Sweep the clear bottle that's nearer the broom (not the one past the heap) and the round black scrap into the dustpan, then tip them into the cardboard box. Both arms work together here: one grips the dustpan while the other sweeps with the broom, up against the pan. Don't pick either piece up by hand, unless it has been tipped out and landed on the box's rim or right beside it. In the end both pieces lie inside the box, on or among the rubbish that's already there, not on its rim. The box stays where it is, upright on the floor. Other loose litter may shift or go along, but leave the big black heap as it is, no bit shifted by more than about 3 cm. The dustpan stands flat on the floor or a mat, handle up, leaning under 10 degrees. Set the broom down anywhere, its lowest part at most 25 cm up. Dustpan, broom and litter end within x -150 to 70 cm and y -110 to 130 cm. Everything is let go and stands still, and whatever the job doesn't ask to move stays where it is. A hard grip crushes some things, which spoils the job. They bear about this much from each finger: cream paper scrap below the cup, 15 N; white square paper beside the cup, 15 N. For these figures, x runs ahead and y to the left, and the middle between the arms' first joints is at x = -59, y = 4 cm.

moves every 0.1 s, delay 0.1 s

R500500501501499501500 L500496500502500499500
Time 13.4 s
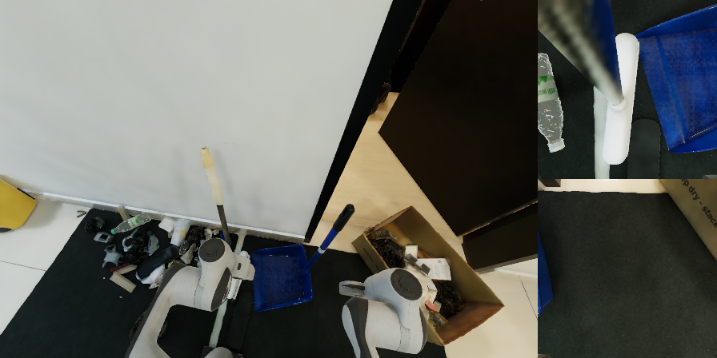C556 R583711270502600501599499484079e563627155 L461715289499600498598501480078e441627177

R499501502502497501500 L499492501503500499500
R497502505505492504500 L499484502507501498500
R495504509508488507500 L498476502511501497500
R492507511510483511500 L497468502514502495500
R490510512512480513500 L496463501517502494500
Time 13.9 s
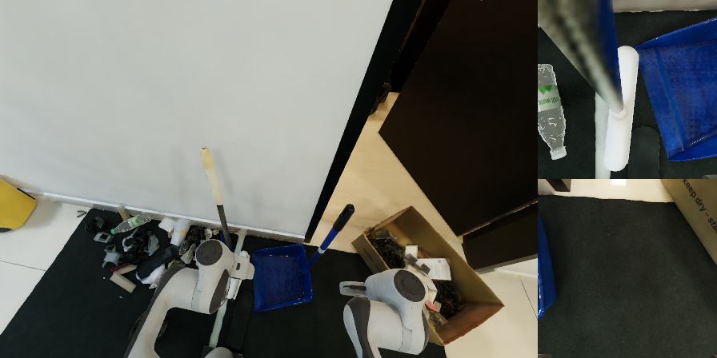C556 R583710272499600506600502491078e565627155 L461710290500600505598501480078e440629173

R488512512513479514500 L495461500518503494500
R488513513514478514500 L496462499519503493500
R487513513514478514500 L497464500519503493500
R487512513514478514500 L498466501519504493500
R487512513513478514500 L500467503518504493500
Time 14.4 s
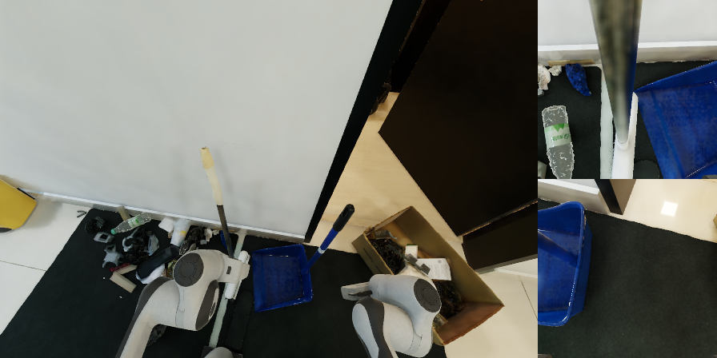C556 R581713277479596519597517519078e573627155 L459694293506596528598500479078e437637161

R487511514514478513500 L501467505518504493500
R488511514514478513500 L502467507518504492500
R488511515514478513500 L503467508518504492500
R488511515514478513500 L504467508518504492500
R489509516514478513500 L504467508517505493500
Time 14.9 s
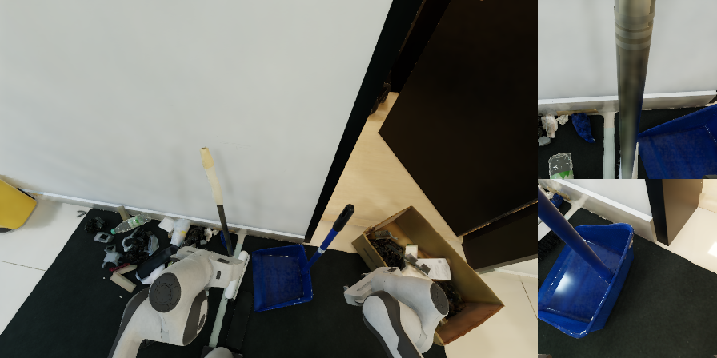C556 R577716281457587526583526549078e585627159 L458678297513586550597499476078e434643154

R488508518514478512500 L504466509517505493500
R487507519514478512500 L503465509517505493500
R483507519513478512500 L503467509516504493500
R480507518513478512500 L503469509515504493500
R477507517513478513500 L503476507511504494500
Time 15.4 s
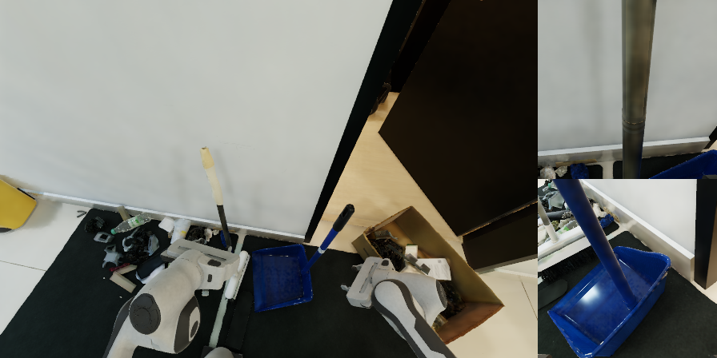C556 R572718286437574526562526574078e596628167 L457664301520571568596498473078e431646151

R476506517513477513500 L504482506508504496500
R476506517513477513500e506496548 L504490504504504497500
R477506517513477512500e500495550 L504496502502503498500
R477506518513478512500 L504499501501503498500
R477506518513478511500 L504500501501503498500
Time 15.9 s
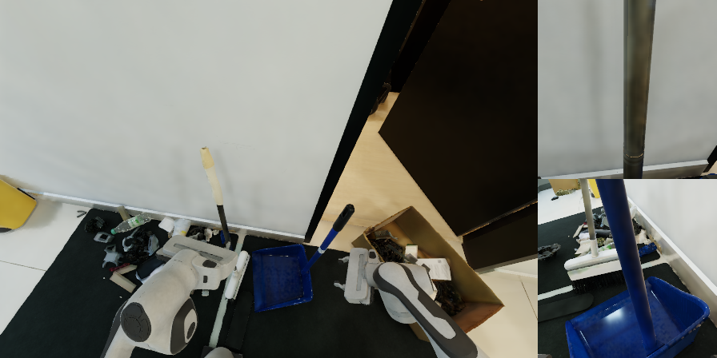C556 R564721291420558517534520592078e602628181 L457658303523564574596498472078e429647151

R484504515509484508500 L504501501500503498500
R486504514509485507500 L503501501500503498500
R487502512509486507500 L503501501
R487502511509487507500 L502501501
R490501508506490506500
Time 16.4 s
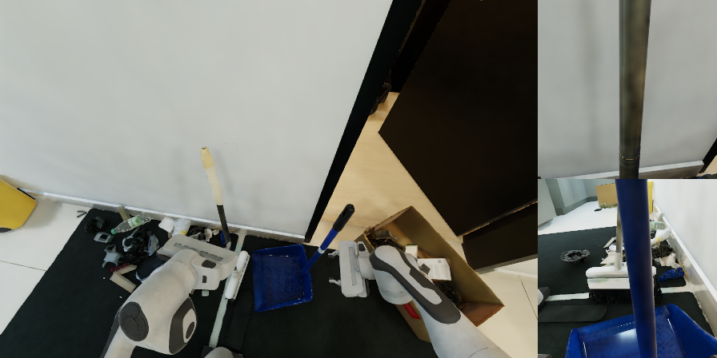C556 R558723295412547505512511599078e602628195 L458658303526563573595496470078e428647152

R491500507505492505500
R491499506505492506500
R491499506505492506500
R490499506505491507500
R492499504504493506500
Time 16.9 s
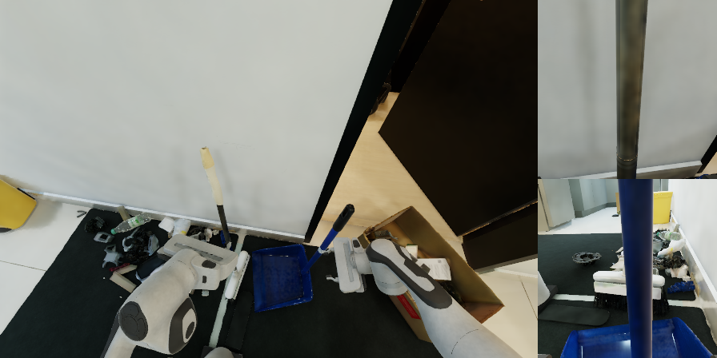C556 R555724297410543500502505600078e603629201 L458658303527563573595496469078e427647152

R493499503504493506500
R495499501504493505500
R497499500503494504500
R498499500502496504500
R499499499501497503500
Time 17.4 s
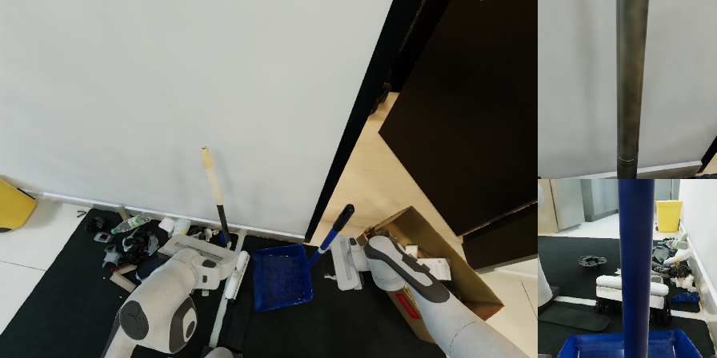C556 R552724299408540497497501600078e606632204 L458659303526563573595496469078e427646152

R499499499500497502500
R499499499500497502500
R499499499500497502500
hold
hold
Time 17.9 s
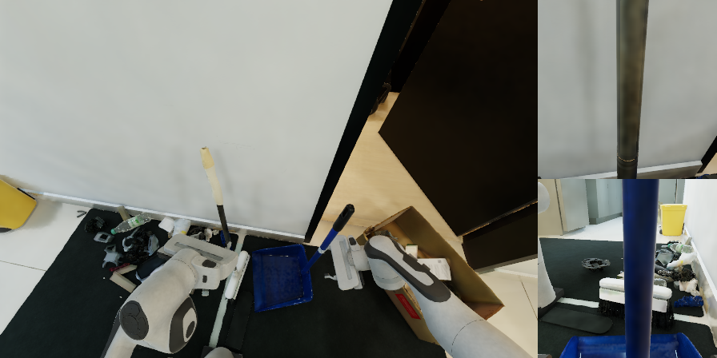C556 R552724298408538494494500600078e608633205 L458659303526563573595496469078e427646152

hold
hold
hold
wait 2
R494503501 L502505506
R488505501 L505510513
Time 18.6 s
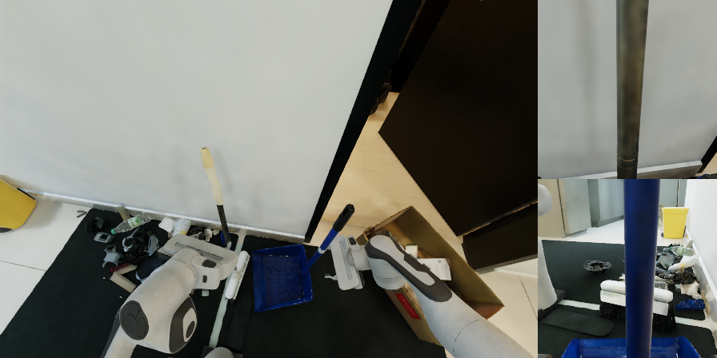C556 R552724298407537494493500600078e609634206 L458659303526563573595496469078e427646153

R476511502 L509519524
R466516503 L513527533
R468516504 L513525530
R469516503500504500500 L513524529
R473514502500505501500 L512521527
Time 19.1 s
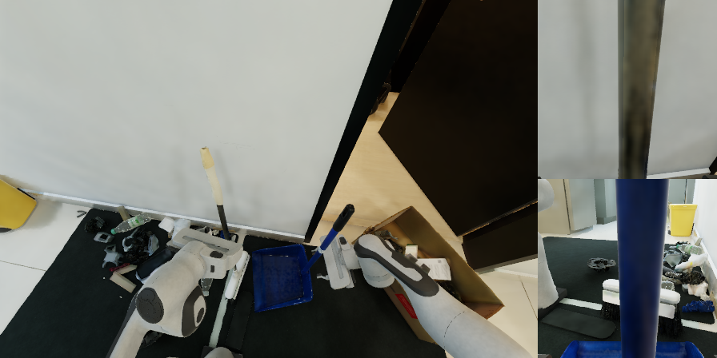C556 R544727299408539490489500599078e609635209 L461665311525563574595497470078e428639160

R480512502500505501500 L510515521
R486510501500505501500 L508510517
R492507501500505501500 L506504511
R496506502500505501500e506504500 L504499507
R498505502500505501500e506503500 L503496505
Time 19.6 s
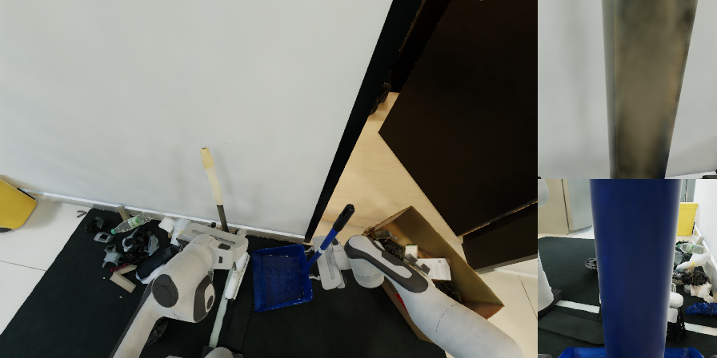C556 R537729299408538490490500599078e610636212 L463671317525563573595497470078e429633168

R498504502500504500500 L503496503
R498504501500504500460 L503497503500501500460
R498504501500504500460 L502499502500500500460
R498503500500503500460 L501500501499500500460
R498502500500502500460 L501501500499500500460
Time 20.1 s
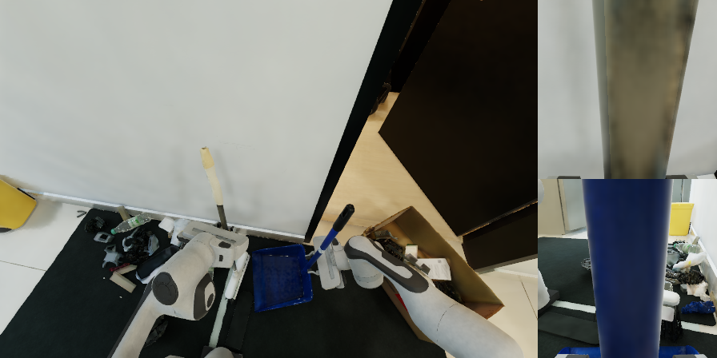C556 R537730299408538492492501600030e611637213 L463670318526563573595496469029e429633169

R498500500501501500480 L501501500500500500481
R499500500501501500480 L500501499500500500482
R499500499501501500480 L500501499500500500482
L500501499500500500482
L500496499
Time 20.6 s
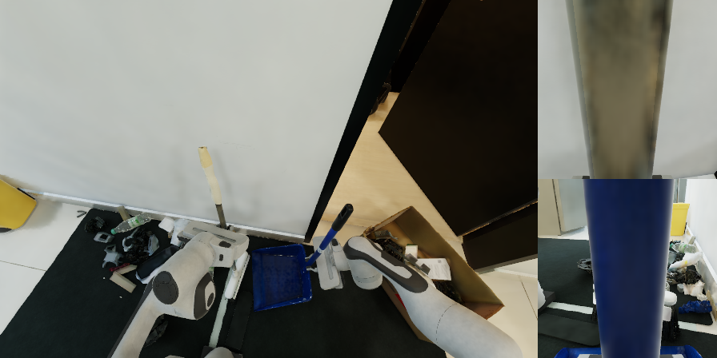C556 R537730299408538494494500600020e611637213 L464670318526563573595496469018e429633169

L500492499
R501497498 L500477499
R501494498 L500462499
R501492499 L500456499
R500486500 L497449495
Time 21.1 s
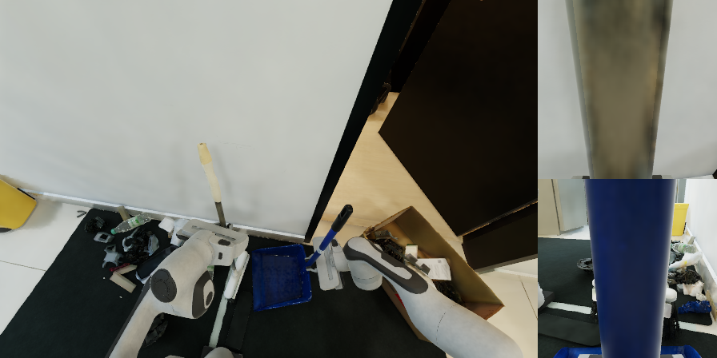C556 R536730299408538495494500600020e611637212 L464666319526563573595496469018e429633169

R499481501 L493447492
R499479502 L490451490500498500490
R493480500499501499490 L478461483500496500490
R488482499498502498490 L467471477500494501490
R485484497497503497490 L461480474499494501490
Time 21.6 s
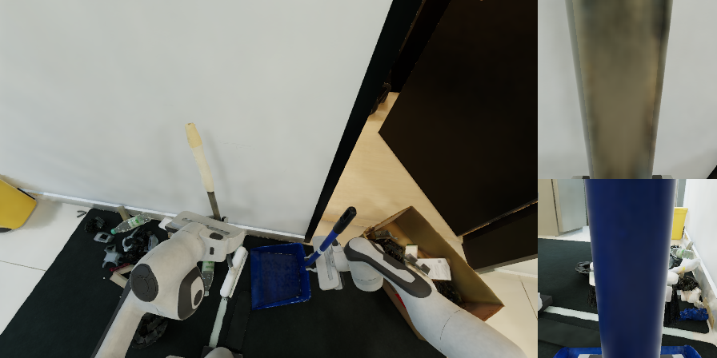C556 R535726299407537496495498600020e610635209 L462651317528563573595496468018e428635166

R483488497497503496490 L456486469500494501490
R481491497497504496490e487491493 L454490467500494502490
R480492498497504496490e489493495 L452494465501494503490
R484493499497503497490 L461498469501495503490
R484492499497503498490 L461500468501495503490
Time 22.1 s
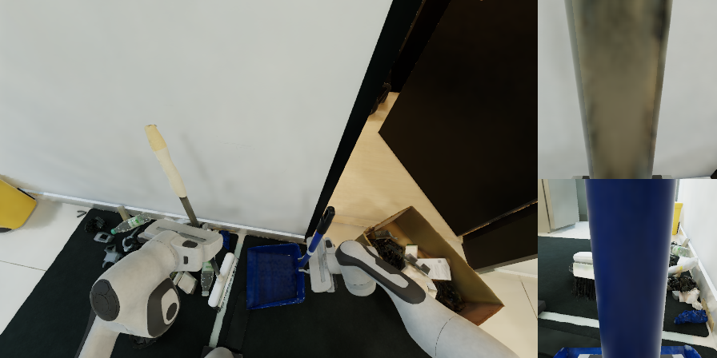C556 R527723297409541499499498600020e607632207 L447646310525563574596494473018e429641158

R484491500497504499490 L461502467501495503490
R481490499498505498490 L457502465501495503490
R484491500498504499490 L463501469501496503490
R483491499498504499490 L463501468501495503490
R482491500497504499490 L462501466501495503490
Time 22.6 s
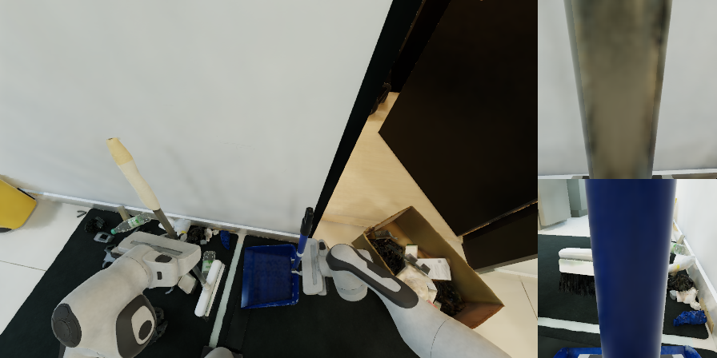C556 R521721296410543503503498600020e605631206 L434646302522563575597493477018e430648150

R480490500497504498490 L459502464500494504490
R483491500498503499490 L465502468500495504490
R482490500498503499490 L467501465500495503490
R480491500498504499490 L468501462501495503490
R477490500498505498490 L466502457501494503490
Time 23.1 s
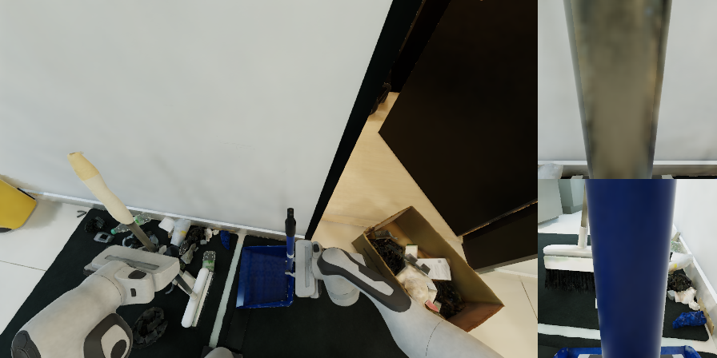C556 R515720294411546507507499600020e603630205 L422646293519563575598493480018e432654144

R480491501498503499490 L471501462501495503490
R478490501498503499490 L473502459500495503490
R477490501498503499490 L474502457500495504490
R474490501498504499490 L472502453500494504490
R476490501498503499490 L476501459500494504490
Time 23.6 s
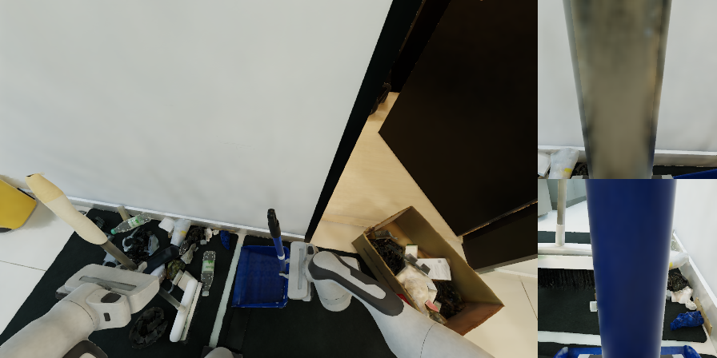C556 R509719293413548511512498599020e601630206 L411646282517563576598493484018e436662138

R475491501498503499490 L475504458500494503490
R474492501498504499490 L474506457500494503490
R474492502498504499490 L474508457500494503490
R477495502498503500490 L479520462500495503490
R480497504 L486528469500496503490e532531488
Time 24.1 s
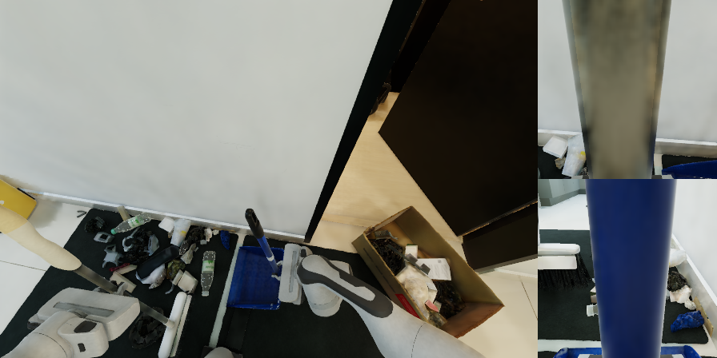C556 R502718291415551515517499599020e599629207 L402648269514563577599493488018e442670134

R484497506 L492532476500496503490e533527490
R488497508 L498533483500496503490
R491495510 L502530488500497503490
R492494511 L503525491501497503490
R492493512 L503520493501497503490e526515497
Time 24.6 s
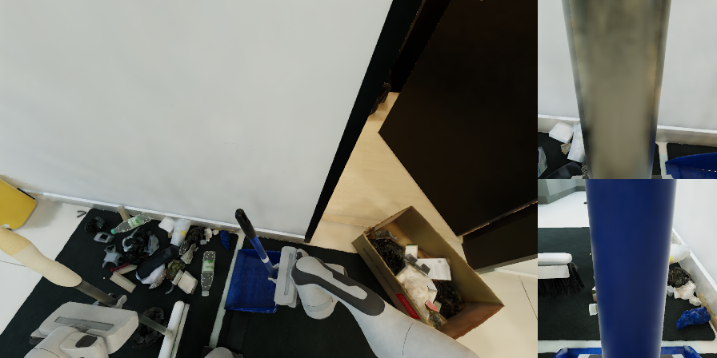C556 R499721289416552515518501598020e596628209 L399658264513564576599493489018e449676132

R492492511 L501516494502497503490e527512499
R492492511 L500513494502496503490
R491492511 L500511494502496503490
R491491510 L501510495502497502490
R491491510 L502509495503497502490
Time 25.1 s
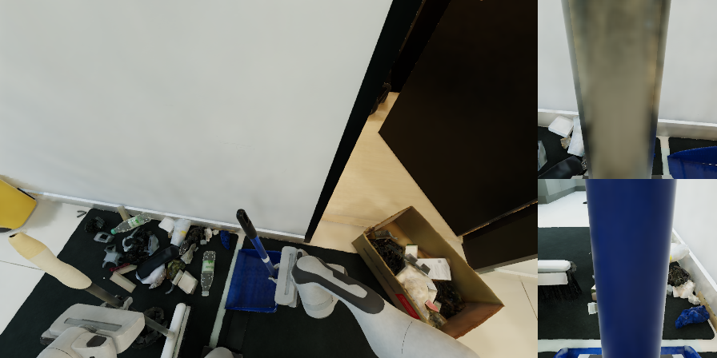C556 R500722290416552515518501598020e596628209 L400664263512565575599495489018e453677131

R491490510 L502508496503497502490e525506502
R491490510 L501505496503497502490e524506502
R492491509 L500503495502497502490
R494494506 L500502495502497502490
R497498503 L500500496501497502490
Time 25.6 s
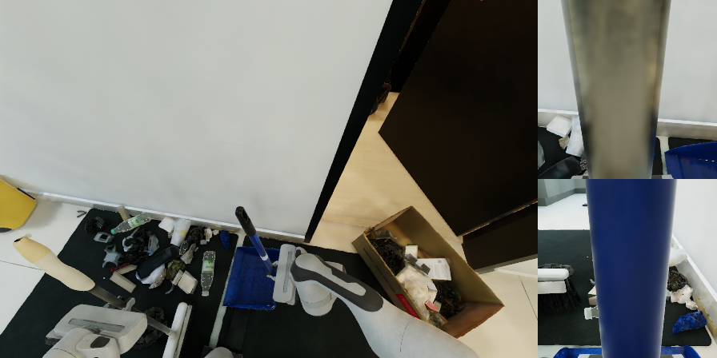C556 R498720292415551516519500598020e595628210 L400666263512564576599494489018e457678132

L501500497501497502490
L501500497501497502490
L501500497501497502490
L501500498501498502490
L501500498
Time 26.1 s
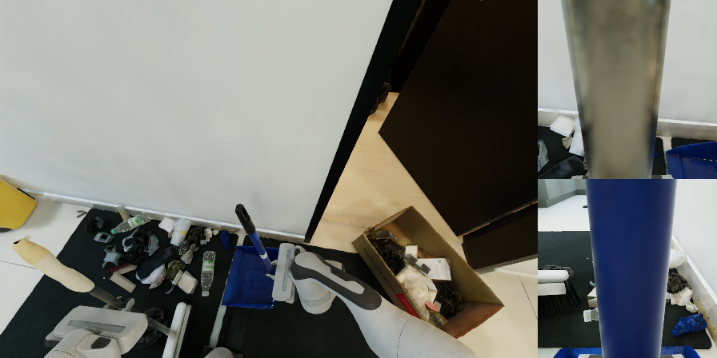C556 R497719292415550516518500598020e594628210 L400666263510564577599496491018e459678132

hold
hold
hold
hold
hold
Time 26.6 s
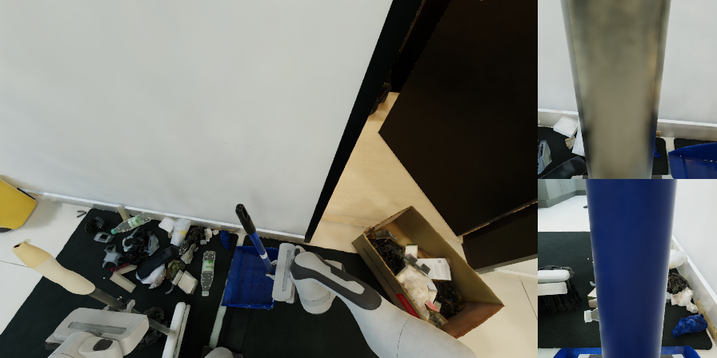C556 R497719292415550515518500598020e594628210 L400666262509563577600497491018e460679132

hold
R501504496500502499490 L500499502
R502508493500504499490 L500500502
R502510493500503499490 L499501507
R502512494500502498490 L499502512e499484505
R501509495500501497490 L499502524500499499490e493473508
R500507497501501497490 L498503534
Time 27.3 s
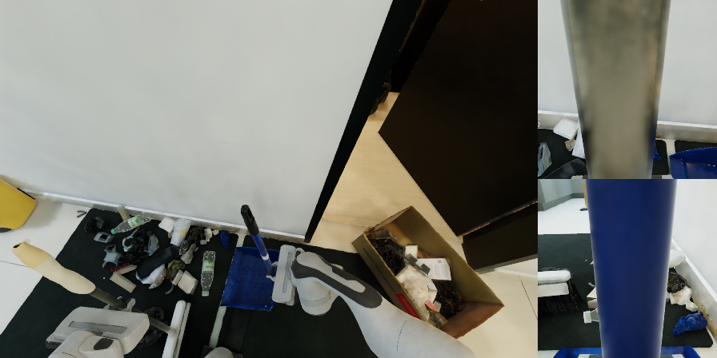C556 R498721291415549517520501598020e594628210 L400666263509562578600497492018e460678132

R500505498501501496490 L497504544
R500505498501501496490 L496503550497499500490
R500505498500501496490 L496502542497499499490
R500504498500501496490 L496501544496499499490
R499503498500500497490 L495498545497498498490
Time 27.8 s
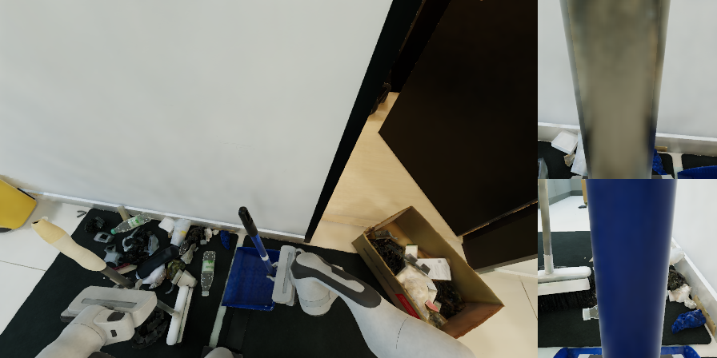C556 R498722291415550518521500598020e594628211 L400668277507561579600498492018e453666136

R499502498 L495495539497498498490
L499494543497501499490
L503494546497504499490
R501500500499500498490 L503494539498504499490
L508495541498507499490
